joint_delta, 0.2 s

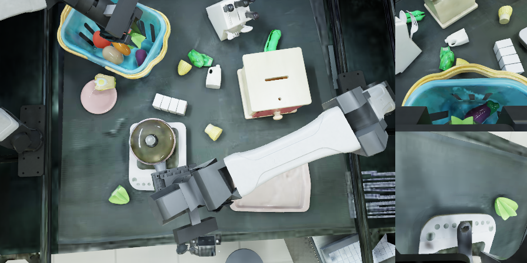R joints 16 137 120 -47 4 -79, -129 89 71, -7 43 -90, -11 89 43, 61. L joints 48 104 77 -44 37 72, 223 132 101, -25 -61 -75, -84 52 -14, 29. Camera -114 4 721, 13 -1 -99, -11 -99 -1

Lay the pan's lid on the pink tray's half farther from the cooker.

R446420485505444729498 L480526457602477479471
